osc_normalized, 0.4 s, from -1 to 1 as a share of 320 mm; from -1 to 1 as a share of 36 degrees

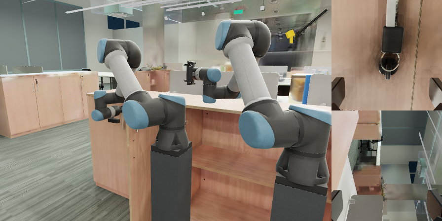R 478 430 603, 49 87 0, 0 0 100, 85. L 385 858 340, 100 1 0, -1 100 -4, 85. Camera -803 -215 678, 83 51 -22, 53 -85 0

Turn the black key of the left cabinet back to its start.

[0.000, 0.000, 0.000, 0.000, 0.000, 0.000, -1.00, -0.218, -0.003, 0.000, 0.049, 0.002, -0.001, -1.00]
